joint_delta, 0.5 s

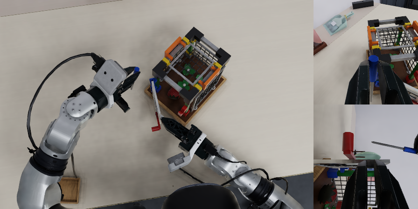R joints -18 -34 38 -23 -60 1 5, 284 25 115, 66 75 -1, 0 2 100, 8. L joints -65 64 -25 -5 -68 45 -23, 374 88 227, 60 -71 -37, -78 -63 -7, 10. Camera 81 62 938, 29 -2 -96, -8 -100 0

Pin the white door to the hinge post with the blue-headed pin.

R504502504496499494494492 L496403533482445481660490
